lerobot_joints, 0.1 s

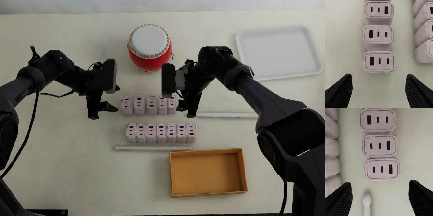R joints 19 123 -90 22 56 -78, 368 -40 84, -1 32 -95, 100 5 1, 61. L joints -9 112 -69 -42 52 109, 357 151 82, 3 -54 -84, -100 -5 -1, 60. Camera 17 -13 858, 38 3 -93, 5 -100 -1
{"right_j1.pos": 19.4, "right_j2.pos": 123.2, "right_j3.pos": -90.1, "right_j4.pos": 22.4, "right_j5.pos": 55.9, "right_j6.pos": -77.5, "right_grip.pos": 61, "left_j1.pos": -8.7, "left_j2.pos": 112.0, "left_j3.pos": -68.6, "left_j4.pos": -41.8, "left_j5.pos": 52.2, "left_j6.pos": 108.7, "left_grip.pos": 60}

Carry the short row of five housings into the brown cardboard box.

{"right_j1.pos": 20.5, "right_j2.pos": 125.9, "right_j3.pos": -91.9, "right_j4.pos": 22.6, "right_j5.pos": 54.7, "right_j6.pos": -76.9, "right_grip.pos": 62, "left_j1.pos": -10.2, "left_j2.pos": 113.7, "left_j3.pos": -68.0, "left_j4.pos": -43.3, "left_j5.pos": 49.8, "left_j6.pos": 109.9, "left_grip.pos": 62}
